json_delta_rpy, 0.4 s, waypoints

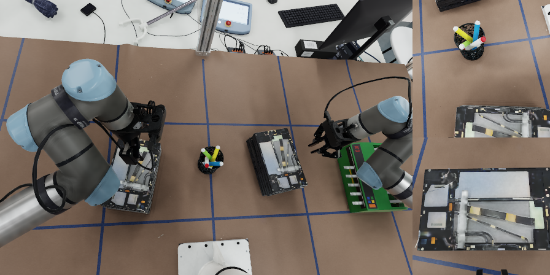R 423 -371 173, -4 25 -97, 99 16 0, 24. L 398 242 290, -5 -25 -97, -98 19 0, 88. Camera 149 195 980, 36 -18 -92, -7 -98 17

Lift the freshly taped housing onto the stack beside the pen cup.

{"right": {"position": {"x": -0.3, "y": 1.2, "z": -0.7}, "rotation": {"roll": -0.2, "pitch": 0.0, "yaw": 0.0}}, "left": {"position": {"x": 38.0, "y": -132.8, "z": -67.4}, "rotation": {"roll": 1.6, "pitch": -0.1, "yaw": 6.5}}}
